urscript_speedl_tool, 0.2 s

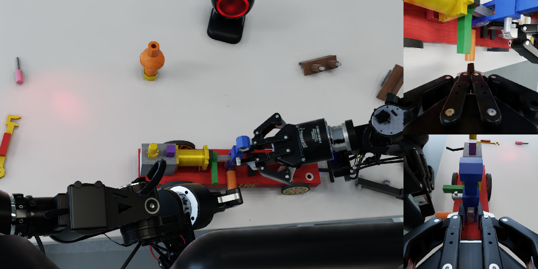R 205 784 329, -86 50 -7, -9 -1 100, 20. L 189 812 251, 66 68 31, 70 -71 6, 0. Camera 883, 15 89 42, 99 -16 0

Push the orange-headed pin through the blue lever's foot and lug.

speedl(in_tool([0.000, 0.000, 0.000, 0.00, 0.00, 0.00]), a=5) # right
rq_move(255) # right
speedl(in_tool([0.018, -0.003, 0.003, 0.00, 0.00, 0.00]), a=5) # left
rq_move(255) # left
